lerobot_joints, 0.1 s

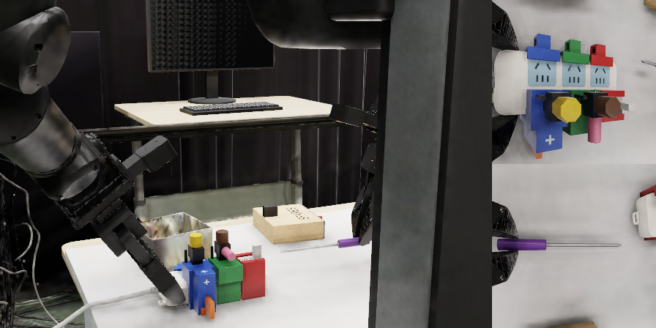R joints 11 -44 31 -114 24 36 55, 247 -198 44, 4 33 -94, 99 -14 0, 14. L joints 14 33 -19 -94 -26 1 -59, 233 149 13, -1 -58 -82, -100 2 0, 69. Camera -599 405 400, 89 -40 -21, -41 -91 0
{"right_j1.pos": 10.7, "right_j2.pos": -44.5, "right_j3.pos": 30.9, "right_j4.pos": -114.1, "right_j5.pos": 24.2, "right_j6.pos": 36.0, "right_j7.pos": 54.5, "right_grip.pos": 15, "left_j1.pos": 14.3, "left_j2.pos": 32.7, "left_j3.pos": -18.7, "left_j4.pos": -93.5, "left_j5.pos": -26.5, "left_j6.pos": 1.0, "left_j7.pos": -59.1, "left_grip.pos": 75}

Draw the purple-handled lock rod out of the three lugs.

{"right_j1.pos": 21.0, "right_j2.pos": -49.1, "right_j3.pos": 21.9, "right_j4.pos": -114.0, "right_j5.pos": 18.5, "right_j6.pos": 32.7, "right_j7.pos": 48.8, "right_grip.pos": 0, "left_j1.pos": 14.3, "left_j2.pos": 32.7, "left_j3.pos": -18.7, "left_j4.pos": -93.5, "left_j5.pos": -26.5, "left_j6.pos": 1.0, "left_j7.pos": -59.1, "left_grip.pos": 31}
